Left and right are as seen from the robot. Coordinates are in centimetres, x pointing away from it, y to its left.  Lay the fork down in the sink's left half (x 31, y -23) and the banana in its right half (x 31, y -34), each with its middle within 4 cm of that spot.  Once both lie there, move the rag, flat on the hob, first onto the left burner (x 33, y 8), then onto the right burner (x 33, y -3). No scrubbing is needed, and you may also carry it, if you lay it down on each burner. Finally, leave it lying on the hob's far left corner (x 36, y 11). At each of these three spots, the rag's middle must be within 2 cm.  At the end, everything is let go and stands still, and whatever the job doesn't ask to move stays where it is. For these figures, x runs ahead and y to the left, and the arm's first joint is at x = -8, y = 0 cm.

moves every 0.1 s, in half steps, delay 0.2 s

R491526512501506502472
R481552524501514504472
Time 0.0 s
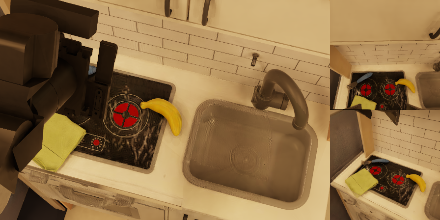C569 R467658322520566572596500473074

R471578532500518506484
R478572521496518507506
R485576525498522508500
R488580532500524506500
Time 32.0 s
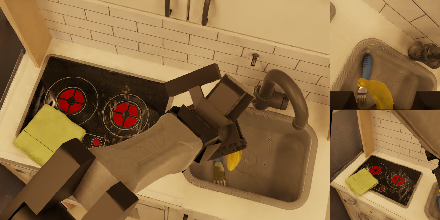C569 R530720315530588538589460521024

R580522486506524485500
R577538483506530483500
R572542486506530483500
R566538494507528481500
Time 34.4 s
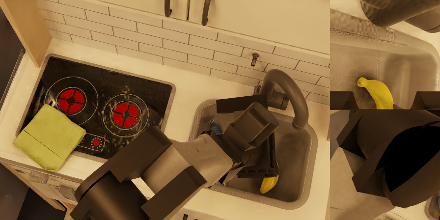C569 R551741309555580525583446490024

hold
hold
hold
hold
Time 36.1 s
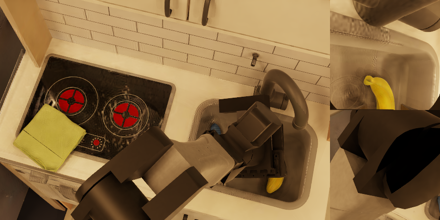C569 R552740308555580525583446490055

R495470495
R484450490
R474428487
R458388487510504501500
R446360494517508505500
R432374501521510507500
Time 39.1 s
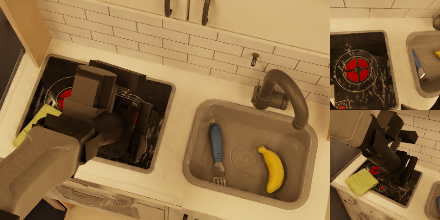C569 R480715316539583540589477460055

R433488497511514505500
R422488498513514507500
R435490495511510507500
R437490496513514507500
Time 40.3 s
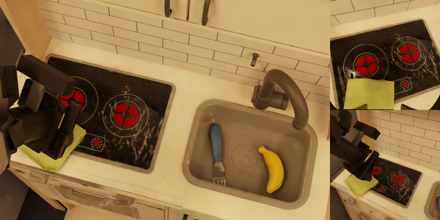C569 R448714320534582547585494448055

R481514503510506503500
R485512500508506502500
R485512500508506502500
R485512500508504502500
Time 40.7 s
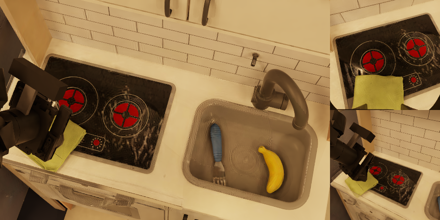C569 R443716321533581548584498446055

R484512500508504502500
R488510499506502500500
R494506498
R499504498
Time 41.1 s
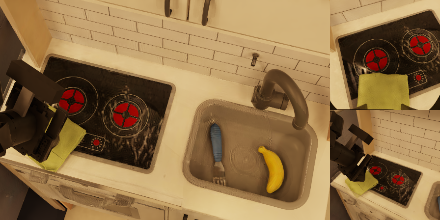C569 R441717321532581549583501444055

R501504496
R501504496
R502504494
R499502496
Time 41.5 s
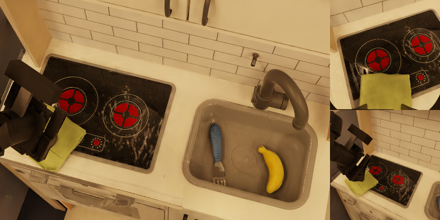C569 R441718322532580550583501444055

hold
R499496504
R499496502
hold
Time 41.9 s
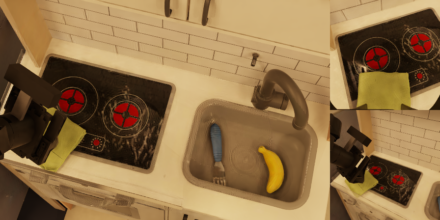C569 R441719321533580550583501444055

hold
R500496500
R499496502
R500496500
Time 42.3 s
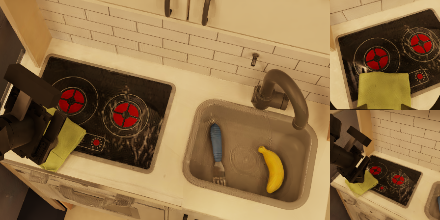C569 R441719321533580550583501444055

R500496500
R501520502499500502460
R501544502498498501460
R503562497498498501470
R501574488496498501492
R499552489498498501509
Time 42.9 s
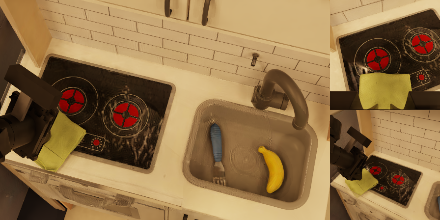C569 R441721321533579551583502444010

R497530495
R512530516494484500500
R525530540490472499500
R534530561490460499500
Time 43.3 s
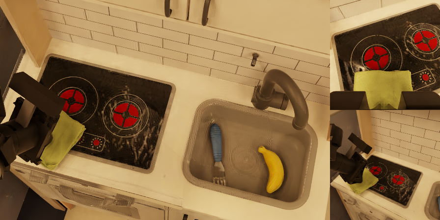C569 R441725322534577554583503444010

R539530572490454499500
R524530543488462499500
R514532533486460498500
R512532526484462498500
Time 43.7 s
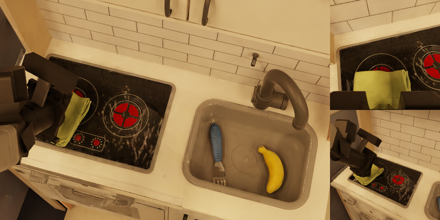C569 R447725333527576559589503455010

R512532532485464500500
R511532520487472501500
R504520507487478501500
R500508500487486501500
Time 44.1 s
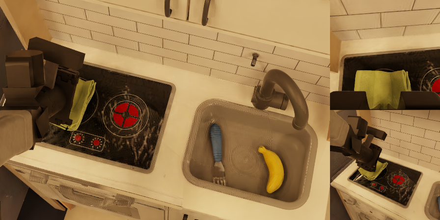C569 R450725340520576562595501468010

R501496498487490501500
R501484498489492501500
R501488496491494502500
R502490499493496502500
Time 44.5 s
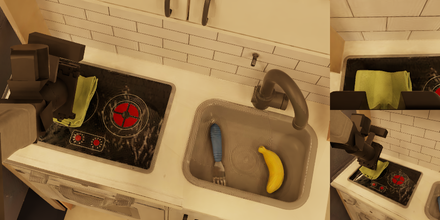C569 R450724341516578561596500473010

R504490501
R503488505
R504488507
R504488507
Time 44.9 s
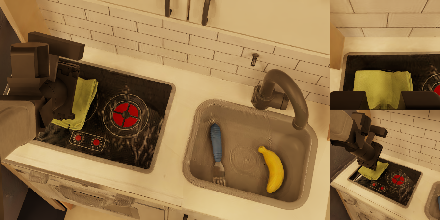C569 R449724340516580558597500474010

R504488509
R503492505
R499496502
hold
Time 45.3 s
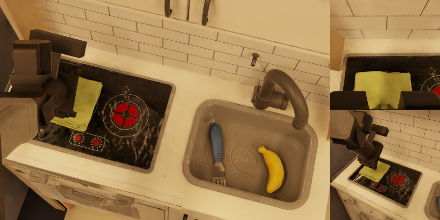C569 R450723341515580558597500475010

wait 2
R496508501500504500500
R491514502500508500500
R491532496500508500500
R494550490500506500500
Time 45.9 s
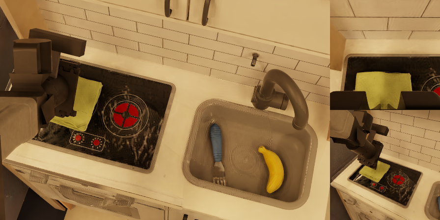C569 R450723341514580558597501475010

R494550490
R494552484
R523542475494504498500
R552536468
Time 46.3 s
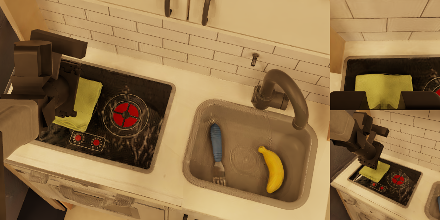C569 R450724342515579560597502474010

R575538460492500498500
R593536452490498497500
R593536446488496497500
R581536445488492497500
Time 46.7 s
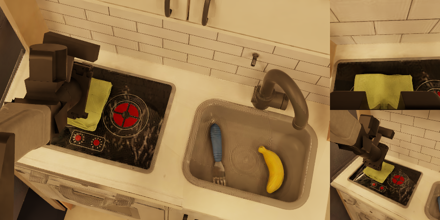C569 R457725342515577562596503472010

R546536452486492498500
R537534454486492498500
R532536455485492500500
R537536454485494500500
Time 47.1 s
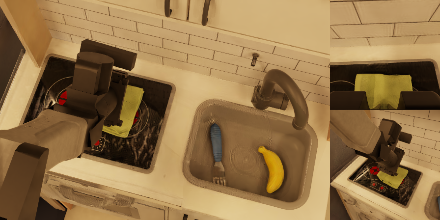C569 R472725339517576562596502472010

R532536455485496500500
R515524467485496500500
R500512477487496503500
R493498480487498503500
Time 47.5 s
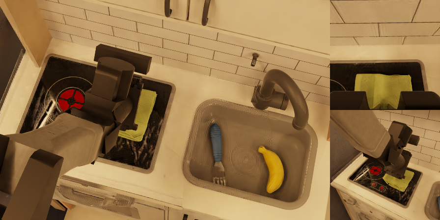C569 R478725337516576563597501474010

R493486480489500503500
R494488482491500502500
R497492489
R500502494
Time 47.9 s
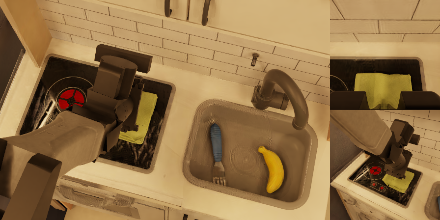C569 R478723335515579560597500476010

R498506493
R499506496
R501504498
R501504498
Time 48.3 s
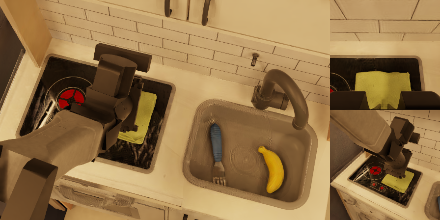C569 R478722334514580559597500476010

hold
R496510501
R491516504498504499500
R490534499
R492554492
R490552491
R489548487
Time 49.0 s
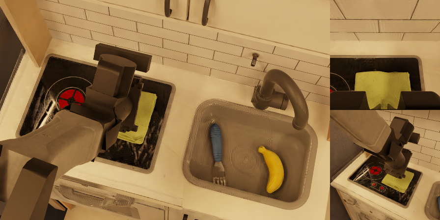C569 R478723334515579559597500475010

R463534501
R433536511495500505500
R427536512495500505500
R417536516492502506500
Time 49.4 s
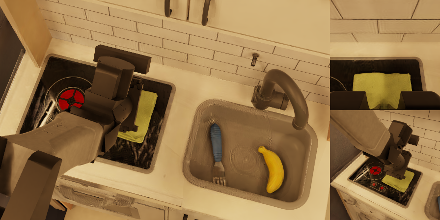C569 R477725336517578560597499475010

R421534517492504506500
R432536513490506506500
R427536512490506508500
R425536511488506505500
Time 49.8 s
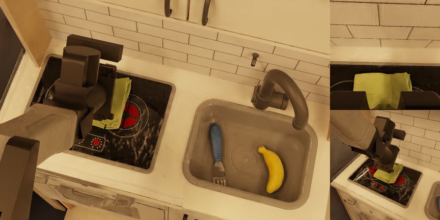C569 R465725342515577563597499478010

R434536506488506505500
R433536505488506505500
R439536503486506505500
R446536502487508503500
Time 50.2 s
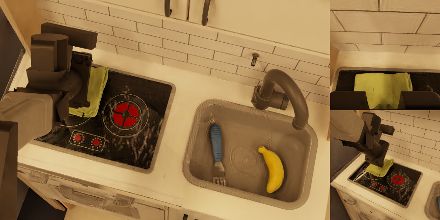C569 R454725348514576563598500478010

R453536498487506503500
R471526492489506503500
R487514493489506503500
R496500491489506501500
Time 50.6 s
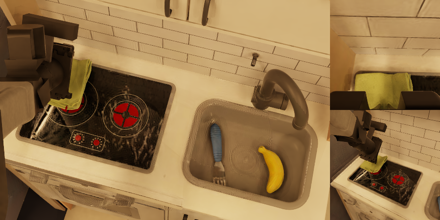C569 R446725351513577563598501478010

R497488489489504501500
R497494489492504500500
R497498489494504500500
R496498491
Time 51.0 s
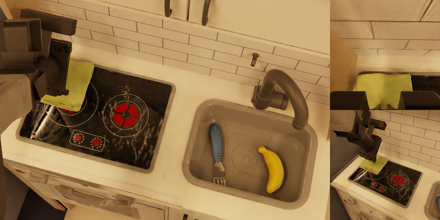C569 R445723351514579560597501477010

R497496497
R496494499
R496494501
R496494501
